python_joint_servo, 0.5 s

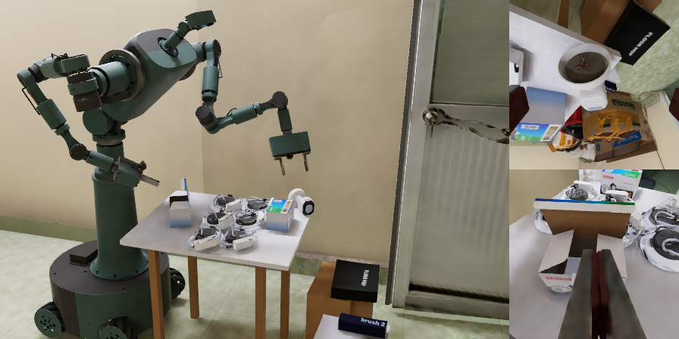R joints 59 -121 75 101 -76 33 -163, 64 -132 163, 75 47 -47, 53 -85 1, 0. L joints -151 -130 79 -108 18 98 -107, 467 255 127, 33 -35 -88, 84 53 10, 86. Camera 1004 -1676 860, -32 88 -34, 94 34 0
right.servo_j([1.025, -2.112, 1.305, 1.771, -1.322, 0.583, -2.839])
right.gripper.move(0.000)
left.servo_j([-2.631, -2.267, 1.379, -1.880, 0.315, 1.708, -1.861])
left.gripper.move(0.086)

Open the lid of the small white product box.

right.servo_j([1.018, -2.175, 1.366, 1.734, -1.376, 0.660, -2.854])
left.servo_j([-2.724, -2.234, 1.344, -1.723, 0.278, 1.739, -2.154])
